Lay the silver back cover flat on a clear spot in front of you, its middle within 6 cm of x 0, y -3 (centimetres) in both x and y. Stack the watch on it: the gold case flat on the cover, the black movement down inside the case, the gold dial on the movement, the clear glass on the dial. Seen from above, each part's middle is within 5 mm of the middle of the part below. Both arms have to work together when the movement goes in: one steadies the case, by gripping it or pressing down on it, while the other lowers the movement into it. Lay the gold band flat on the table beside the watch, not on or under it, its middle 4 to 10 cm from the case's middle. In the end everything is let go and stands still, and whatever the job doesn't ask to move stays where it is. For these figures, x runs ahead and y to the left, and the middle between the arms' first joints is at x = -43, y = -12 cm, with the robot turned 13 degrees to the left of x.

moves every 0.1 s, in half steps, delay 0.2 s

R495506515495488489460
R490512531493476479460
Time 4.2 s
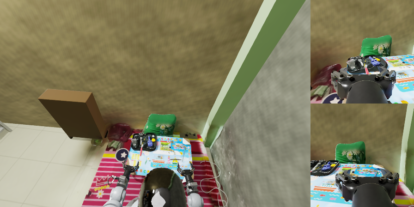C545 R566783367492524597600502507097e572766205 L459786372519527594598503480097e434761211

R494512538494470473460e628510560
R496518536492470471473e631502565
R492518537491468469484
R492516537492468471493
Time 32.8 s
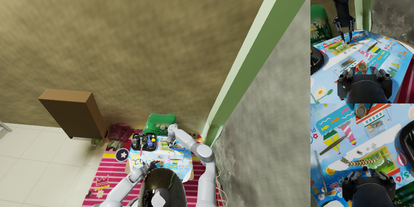C545 R544816414501600501415500553023e586705342 L521815373566554552561501421040e412772265

R498502498500500500495 L500500500500500500495
R498502498500500500495 L500500500500500500495
R500502498498500500495 L500500500500500500495
R500494498500502500504 L500500500500500500505
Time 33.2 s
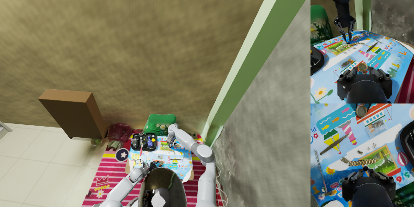C545 R544816414501600501415500553016e586705342 L521815373566554552561501421033e412772265

R500486498
R496468493500506500500 Le489494513
R496452493500510500500 Le487492515
R483464471500508502500
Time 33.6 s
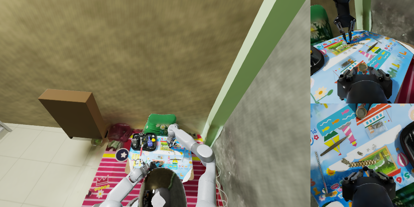C545 R544814412501600500417501555016e588704341 L522815373566554552561500421033e411772266

R472482447500508502500
R472494439
R470494441500504500500
R470494439500508500500 Le485490516
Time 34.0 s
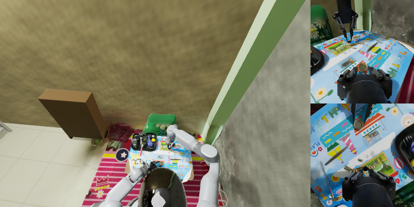C545 R540810404500600500420500560016e592700340 L521815373566554552561501421033e410771267

R470494439 Le484488518
R470494441500504500500
R470494441500508500500
R471496443
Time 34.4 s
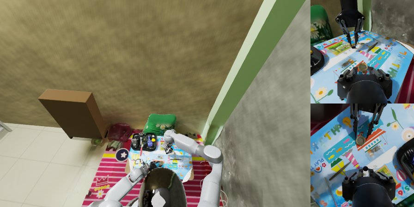C545 R533810391501600500424500565016e596699338 L521815373566554552561501421033e408770269

R482494467500502500500
R487500476500502500500 Le484488518
R487502478500504502500 Le484488520
R486506474
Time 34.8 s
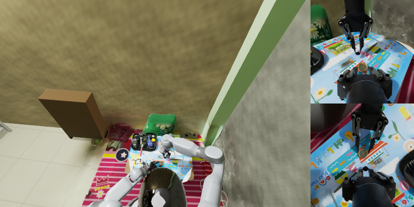C545 R530810384501600500426501567016e597699338 L521815373566554552561500421033e408770269

R489506478500502500500
R492504483
R493502485500502500500
R493504487 Le484488520
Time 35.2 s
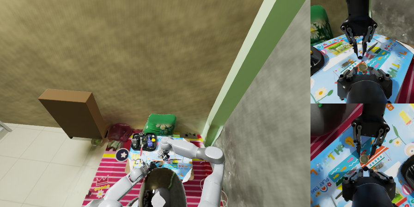C545 R527812379500600500427500568016e598699338 L521815373566554552561501421033e406769271

R493504487e497492503 Le484486522
R493504487e497490503
R496500493502502500500
R497498497
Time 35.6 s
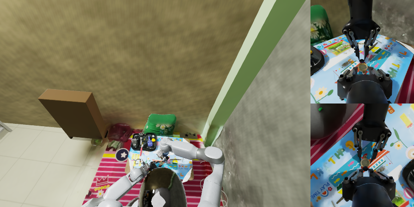C545 R526813376500600500428500569016e597699338 L521815373566554552561501421033e405767273

hold
R502496502
R502496502
R503496503
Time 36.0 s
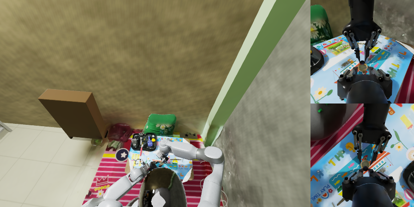C545 R525813376500600500428500570016e597699338 L521815373566554552561501421033e404767273

hold
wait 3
R495502495
R489504488
R484508485
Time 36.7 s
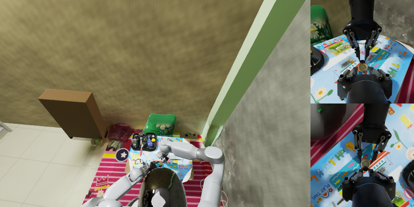C545 R526813376500600501429500570016e597699338 L521815373566554552561501421033e404767273

R482512484
R487514489
R494514493
R497512497
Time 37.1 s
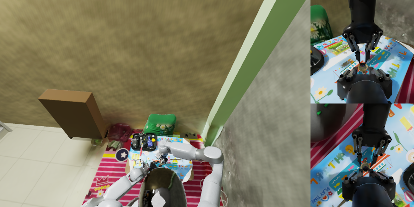C545 R523814374500600501429499570016e596700338 L521815373566554552561501421033e404767273

R498508498
R498506500
hold
R500502500500498498514
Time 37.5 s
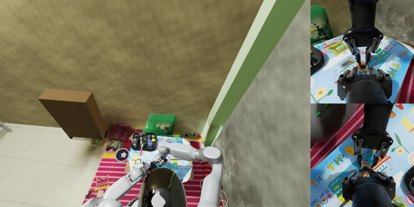C545 R523815374500600501428500570016e596700338 L521815373566554552561501421033e404767273

R500502498500498498506
hold
hold
hold
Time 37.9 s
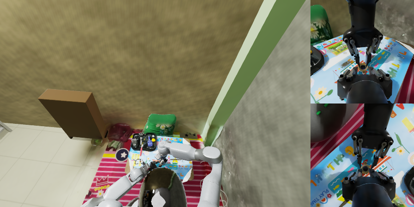C545 R523815374501600501428500570021e595700339 L521815373566554552561501421033e404767273

hold
R500492500
R500482500
R507468511502496500500
R511460520503494497500
R524472542503496497515
R531488559504496499515
